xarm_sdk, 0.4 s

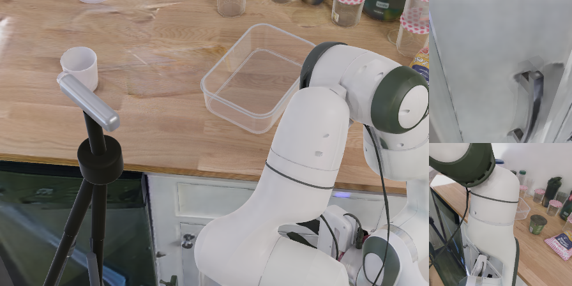R 289 -64 -117, 63 71 -32, -45 0 -89, 35. Camera -571 47 1235, 63 5 -78, 7 -100 0
arm.set_servo_cartesian([288.8, -63.8, -117.2, -109.6, 18.4, -48.2])
arm.set_gripper_position(357)

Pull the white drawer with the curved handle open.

arm.set_servo_cartesian([292.1, -64.9, -118.8, -108.3, 17.7, -48.7])
arm.set_gripper_position(347)
